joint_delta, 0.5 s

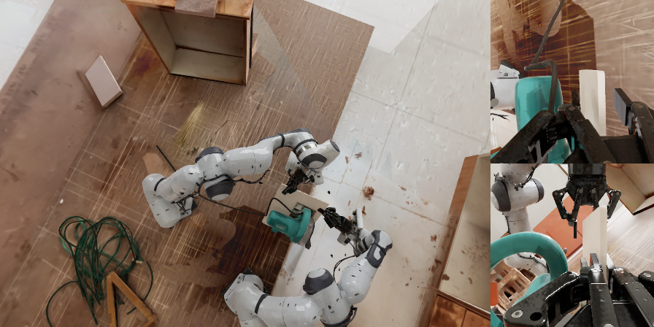R joints -23 53 6 -90 65 64 78, 546 -219 210, -27 94 18, 67 32 -67, 8. L joints -14 47 -18 -63 -11 69 36, 476 -28 231, -71 -3 -71, 67 32 -68, 40. Camera 285 36 1501, 10 13 -99, 76 -65 -1

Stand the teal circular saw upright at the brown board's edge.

R500500500500500500500492 L475603500743514373484499
